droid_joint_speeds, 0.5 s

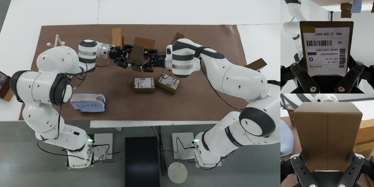R joints 44 -12 -8 -138 113 146 -133, 427 21 244, 26 92 -31, 96 -27 0, 79. L joints -17 8 -1 -126 -89 88 -46, 432 33 253, -28 -96 2, 96 -28 -1, 88. Camera -140 10 1135, 37 1 -93, -1 -100 -1

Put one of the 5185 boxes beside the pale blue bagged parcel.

[0.00, 0.00, 0.00, 0.00, 0.00, 0.00, 0.00, 0.57, -0.01, 0.00, 0.01, 0.00, 0.00, 0.00, 0.00, 0.00]
